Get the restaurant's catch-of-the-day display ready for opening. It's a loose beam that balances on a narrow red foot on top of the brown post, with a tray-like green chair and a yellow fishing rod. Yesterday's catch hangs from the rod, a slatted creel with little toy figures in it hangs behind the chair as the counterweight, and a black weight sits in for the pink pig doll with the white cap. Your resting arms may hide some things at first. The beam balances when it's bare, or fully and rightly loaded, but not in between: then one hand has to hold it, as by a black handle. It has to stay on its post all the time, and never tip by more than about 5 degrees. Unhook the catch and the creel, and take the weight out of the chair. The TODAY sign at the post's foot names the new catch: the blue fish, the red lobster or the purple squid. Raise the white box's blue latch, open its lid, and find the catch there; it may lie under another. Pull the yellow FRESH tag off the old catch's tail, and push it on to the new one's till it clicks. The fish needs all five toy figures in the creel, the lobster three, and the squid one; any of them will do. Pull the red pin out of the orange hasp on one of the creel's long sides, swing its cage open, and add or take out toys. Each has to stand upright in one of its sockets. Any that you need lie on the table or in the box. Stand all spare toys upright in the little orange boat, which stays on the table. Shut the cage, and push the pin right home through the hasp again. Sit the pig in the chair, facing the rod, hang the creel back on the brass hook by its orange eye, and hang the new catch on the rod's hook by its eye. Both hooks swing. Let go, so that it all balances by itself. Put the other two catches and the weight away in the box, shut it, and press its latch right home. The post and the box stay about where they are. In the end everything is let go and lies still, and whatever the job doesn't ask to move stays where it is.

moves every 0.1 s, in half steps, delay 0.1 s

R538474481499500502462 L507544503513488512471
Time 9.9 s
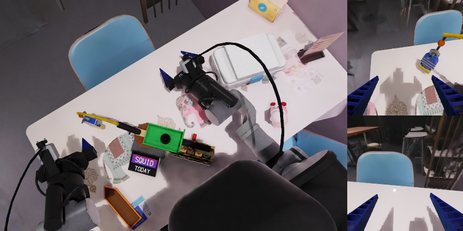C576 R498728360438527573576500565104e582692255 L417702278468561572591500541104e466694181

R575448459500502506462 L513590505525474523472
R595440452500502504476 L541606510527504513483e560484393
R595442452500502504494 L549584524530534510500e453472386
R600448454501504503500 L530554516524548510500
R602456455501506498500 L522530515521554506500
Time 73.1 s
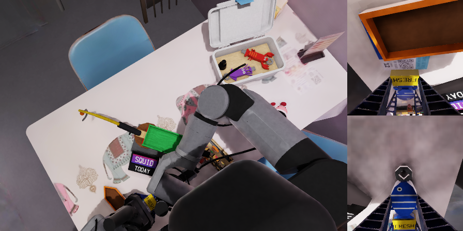C576 R494753242500600500556500417046e531654294 L478753231528594519444500583050e421661166

R498500499500500500486 L497502503500500500486
R498500499500500500486 L497502503500498500486
L497502503
L497502501
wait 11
R498488499 L497490501
R498476499 L497478501
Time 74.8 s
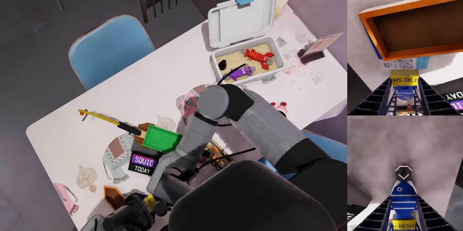C576 R494753242501600500556500417046e531654294 L478752231528594519444500583050e421661166

R503480503 L494482498
R508492507e520510510 L491492496
R512498509e524516510 L485500494
R518500509 L483502489
R513480505 L488482493
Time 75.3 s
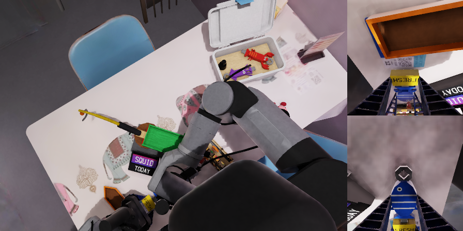C576 R495751243500600500556500417046e533654295 L476750230528594519444500583050e420658165

R510462506 L490464494
R505472504 L498472499
R501490503 L501490503
L502496501
hold
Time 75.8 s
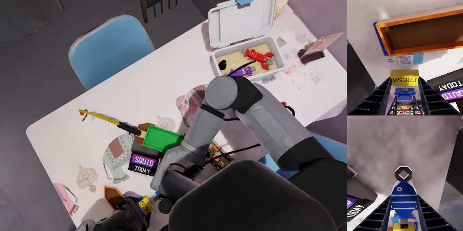C576 R497746244500600500556500417046e534651298 L474746229528594519444500583050e418654164

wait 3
R504446491495514491490
R509394482490528481490
R505372483490528483490
R512374487489528485490e504464517
R520376499489528485490e519466523
R528376505488526487490
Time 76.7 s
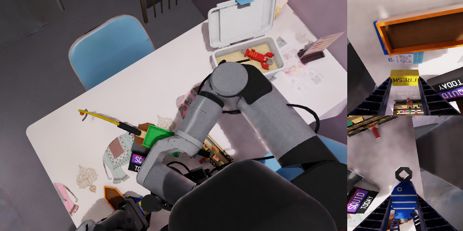C576 R502719241516598490534485407046e535642302 L475745229528594519444500583050e418654164

R540386523491522490490
R551394535490520492490
R563418558491516496490
R570436573492510499490e623444543
R575462586494506500490e639452530
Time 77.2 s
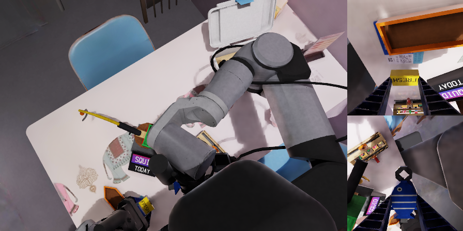C576 R516693250522595477515474405046e552631311 L475745229528594519444500583050e418654164

R570480595495504502490
R575500599496502500490
R571512602497502501490
R564520603
R561526606e588474473
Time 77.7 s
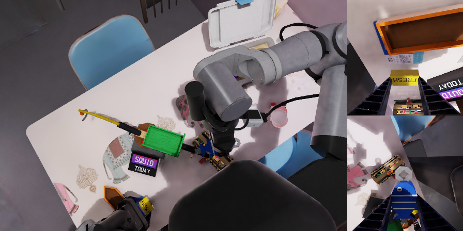C576 R534690276520594474515470406046e586623313 L475745229528594519444500583050e418654164

R560532608e571476474
R559536610502506501490
R558538607504508501490
R558540607504510500490
R556540608507514499490
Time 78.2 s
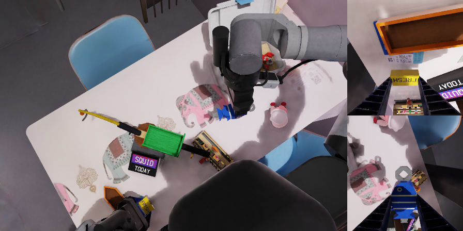C576 R550698304519595475514472405046e602619307 L475745229528594519444500583050e418654164

R556542608507516499490
R558542609509518499490
R559544610511522500490
R558544607514524501490
R558544607514528501490
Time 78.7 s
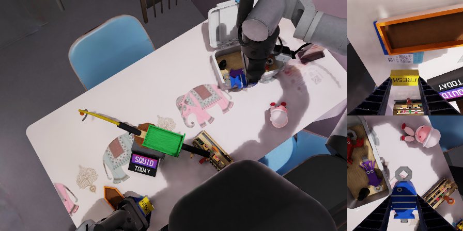C576 R564709332515597481500481402046e604622306 L475745229528594519444500583050e418654164

R561542606516532504490
R563542607519534507490
R570540605520540508490
R570540605522544511490
R550550569516530509490
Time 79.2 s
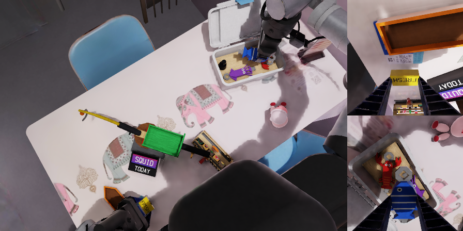C576 R579719360505600495471496404046e603628306 L475745229528594519444500583050e418654164

R529562535509518506490
R509568510501508503490
R507566503
R504550500
R507534499
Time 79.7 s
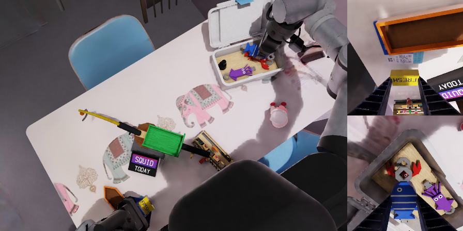C576 R583733367500600500460500408046e599637307 L475745229528594519444500583050e418654164

R506516502501500498514
R506508500501500498512
R504502501500500500508
R504502500
R503504499
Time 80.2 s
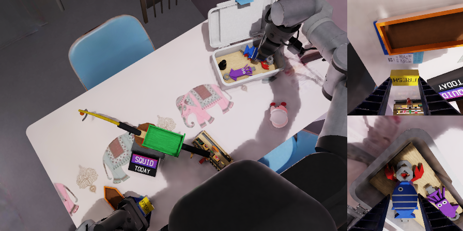C576 R584736368501600500460500408056e598639307 L475745229528594519444500583050e418654164

hold
hold
hold
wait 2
R501480498
R500460500
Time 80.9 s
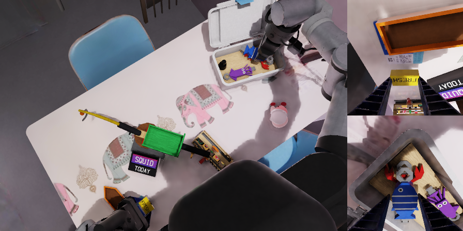C576 R584736367501600500460500408056e598639307 L475745229528594519444500583050e418654164

R499448502
R495448502
R458466481492476482488
R419484461483452463488
R387502455476440458493
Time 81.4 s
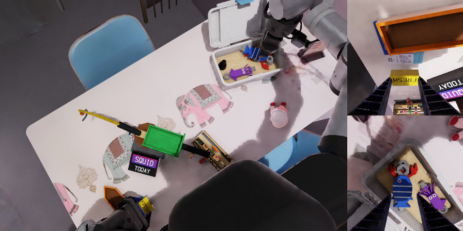C576 R581727364512599496470499405049e596634308 L475745229528594519444500583050e418654164

R404508460475444455500
R420516453475448455500
R432518449477448454500
R464510471487470473500
R490498494499494493500
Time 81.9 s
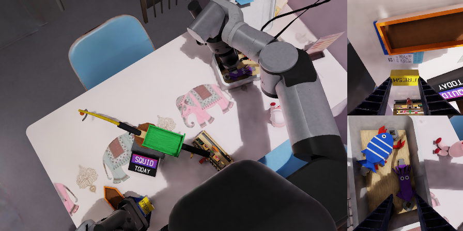C576 R558731351552585490516480403045e560643311 L475745229528594519444500583050e418654164

R510492506
hold
hold
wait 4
R513516494
R525534491
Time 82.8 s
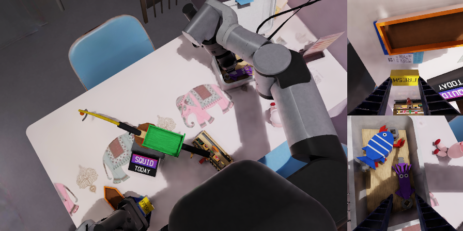C576 R559731351553584491516480403045e558644311 L475745229528594519444500583050e418654164

R534544490
R531544493
R519526497500502500467
R507510499500502500467
R500502500499500502480
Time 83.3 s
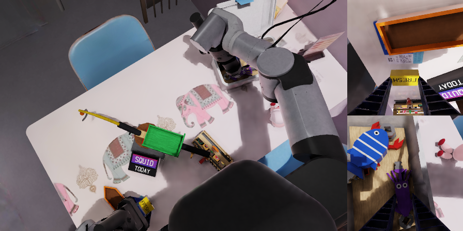C576 R565739350554584491515480403030e562647310 L475745229528594519444500583050e418654164

R498502499499500502485
R498502499500500500485
R498504499500500500485
R498502499
R501502498
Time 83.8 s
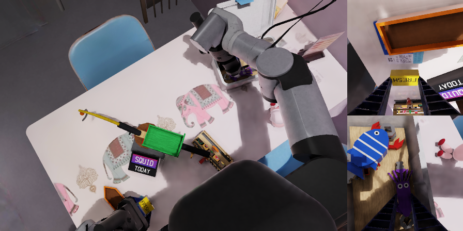C576 R564739350554584491515479403028e561647310 L475745229528594519444500583050e418654164

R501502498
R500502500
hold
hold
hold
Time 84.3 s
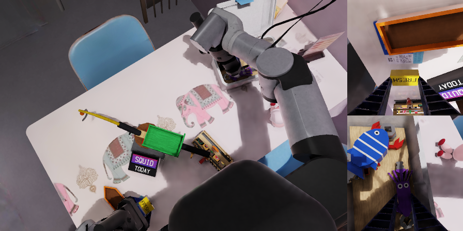C576 R564739350554584491515479403028e562647310 L475745229528594519444500583050e418653164

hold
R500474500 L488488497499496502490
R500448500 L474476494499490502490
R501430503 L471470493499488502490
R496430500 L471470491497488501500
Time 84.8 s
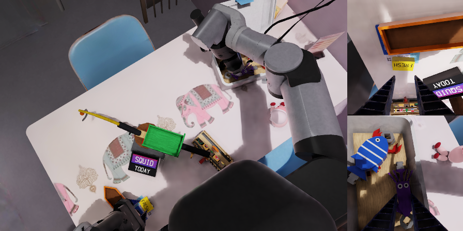C576 R565732350554584490515479403028e565643312 L471742229526594520440499580037e417649163

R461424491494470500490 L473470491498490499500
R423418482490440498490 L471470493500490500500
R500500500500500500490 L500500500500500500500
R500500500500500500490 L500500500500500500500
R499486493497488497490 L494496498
